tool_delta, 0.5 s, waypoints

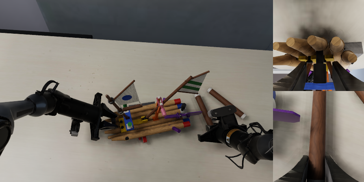R 272 711 315, -14 77 62, 98 0 22, 21. L -82 673 320, 76 64 3, -4 0 100, 33. Camera 734, 0 83 55, 100 0 0

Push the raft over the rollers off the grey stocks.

R500500500500500500479 L500500500500500500467
